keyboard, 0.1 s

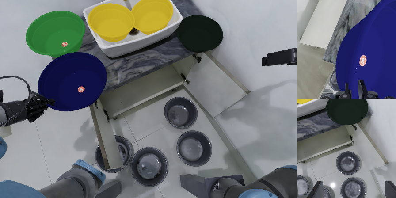R 341 348 250, -6 89 45, 99 1 11, 88. L -409 629 240, 37 75 54, 42 -66 62, 14. Camera 752, 0 93 38, 100 0 0

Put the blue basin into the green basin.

L> f1 x14
